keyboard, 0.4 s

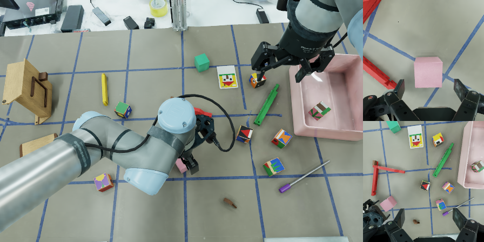R 208 451 308, -3 100 -1, 100 3 -5, 87. L -25 712 195, 0 100 0, 51 0 -86, 88. Camera 801, -4 91 41, 100 4 0

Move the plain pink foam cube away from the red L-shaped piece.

L> d2 f44
